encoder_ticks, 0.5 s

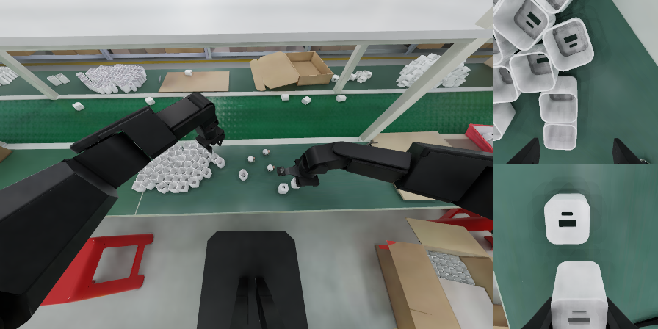R joints -47 44 82 -99 -45 30 69, 438 -184 83, 1 1 -100, 100 0 1, 33. L joints 55 -21 -63 67 134 87 -11, 600 172 94, 0 -1 -100, 77 -63 1, 51. Torso joints 40. Base. Camera 216 24 602, 50 0 -86, 0 -100 -1
1510,2547,2986,923,1539,2392,2838,33,2673,1813,1330,2807,3575,3043,1919,51,40,0,0,2048

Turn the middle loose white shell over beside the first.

1538,2522,3001,966,1585,2386,2805,27,2643,1820,1332,2774,3464,3003,1835,28,40,0,0,2048
